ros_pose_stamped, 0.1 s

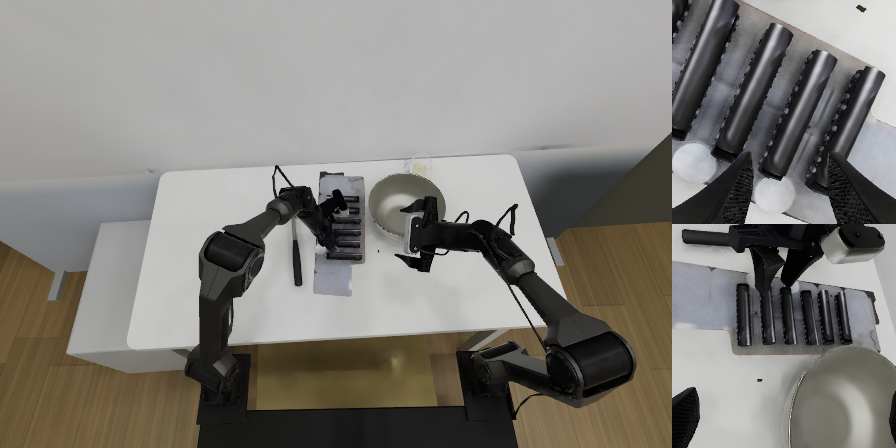R 282 -123 220, 44 58 -69, 89 -15 43, 99. L 361 44 61, 1 -36 -93, -93 -35 12, 44. Camera -131 38 1007, 49 -1 -87, -3 -100 -1
right_pose: {position: {x: 0.2823, y: -0.1229, z: 0.2201}, orientation: {x: -0.651, y: -0.649, z: -0.391, w: 0.056}}
right_gripper: {position: 0.0988}
left_pose: {position: {x: 0.3606, y: 0.0437, z: 0.0606}, orientation: {x: 0.814, y: -0.551, z: 0.107, w: 0.149}}
left_gripper: {position: 0.0443}

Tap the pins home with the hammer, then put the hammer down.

right_pose: {position: {x: 0.2821, y: -0.1228, z: 0.2201}, orientation: {x: -0.651, y: -0.649, z: -0.391, w: 0.056}}
right_gripper: {position: 0.0999}
left_pose: {position: {x: 0.3674, y: 0.0815, z: 0.0728}, orientation: {x: 0.921, y: -0.369, z: 0.084, w: 0.096}}
left_gripper: {position: 0.0452}
